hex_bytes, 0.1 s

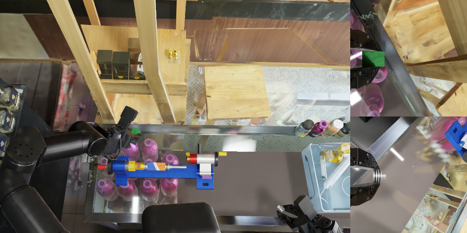R 449 1292 137, -30 88 37, 77 0 63, 27. L -149 1276 451, 24 88 41, 86 0 -51, 30. Camera 1342, 2 92 39, 100 -2 0

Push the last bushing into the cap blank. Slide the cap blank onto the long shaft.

8977B281E8338207CAFFF85880B763800800800FFF
